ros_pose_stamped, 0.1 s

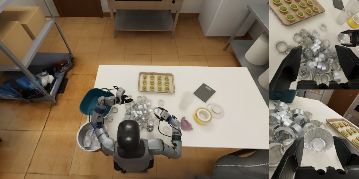R 290 -196 94, 70 69 -20, 71 -62 35, 51. L 348 15 204, 42 -75 -51, -70 -63 35, 58. Camera -193 -20 1123, 56 -1 -83, -3 -100 -1
right_pose: {position: {x: 0.2904, y: -0.1958, z: 0.0937}, orientation: {x: -0.651, y: -0.417, z: -0.620, w: 0.131}}
right_gripper: {position: 0.0510}
left_pose: {position: {x: 0.3479, y: 0.0147, z: 0.2037}, orientation: {x: 0.824, y: -0.276, z: 0.367, w: 0.333}}
left_gripper: {position: 0.0584}

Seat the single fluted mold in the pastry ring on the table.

right_pose: {position: {x: 0.2595, y: -0.2178, z: 0.0859}, orientation: {x: -0.690, y: -0.363, z: -0.611, w: 0.138}}
right_gripper: {position: 0.0399}
left_pose: {position: {x: 0.3312, y: 0.0393, z: 0.2156}, orientation: {x: 0.800, y: -0.264, z: 0.388, w: 0.373}}
left_gripper: {position: 0.0602}
